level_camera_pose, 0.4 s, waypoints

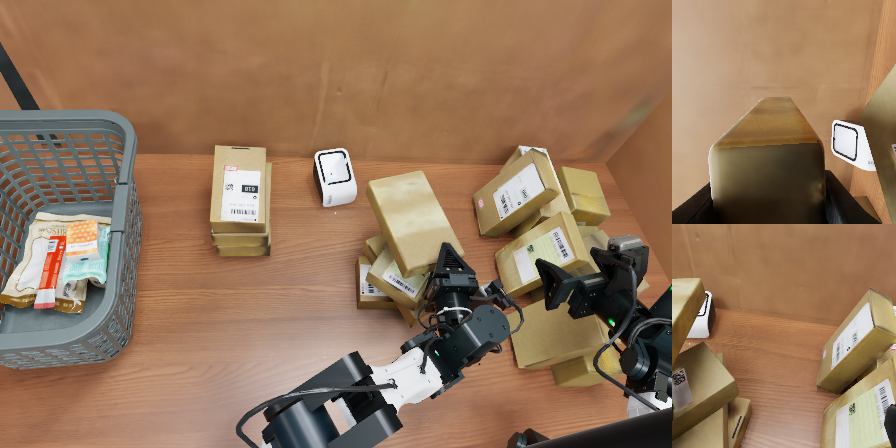R 464 601 343, -25 35 90, 96 0 27, 103. L 286 687 384, -1 6 100, 3 100 -6, 40. Camera 921, 11 84 53, 99 -13 0
R616650336475535590596500527103 L572672346499506600503600494040

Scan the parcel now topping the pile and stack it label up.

R616650336474535590596500527103 L559665351510486599514598512000
